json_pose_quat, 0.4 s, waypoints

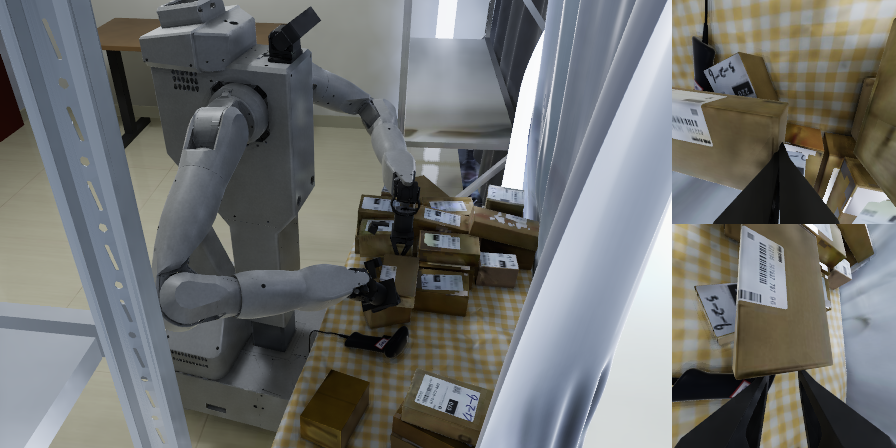R 442 -165 163, 36 61 -71, 86 7 50, 32. L 422 41 162, 1 -23 -97, -17 96 -23, 0. Base. Camera 619 -1334 1225, -23 79 -56, 96 28 0
{"right": {"position": [0.442, -0.165, 0.163], "rotation": [0.046, -0.567, -0.729, -0.380], "gripper": 0.032}, "left": {"position": [0.422, 0.041, 0.162], "rotation": [0.006, 0.083, -0.990, 0.117], "gripper": 0.000}, "base": [0.000, 0.000, 0.000]}

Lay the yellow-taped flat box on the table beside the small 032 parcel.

{"right": {"position": [0.531, -0.155, 0.162], "rotation": [0.070, -0.548, -0.731, -0.401]}, "left": {"position": [0.515, 0.053, 0.163], "rotation": [-0.003, 0.162, -0.979, 0.120]}, "base": [0.000, 0.000, -0.001]}
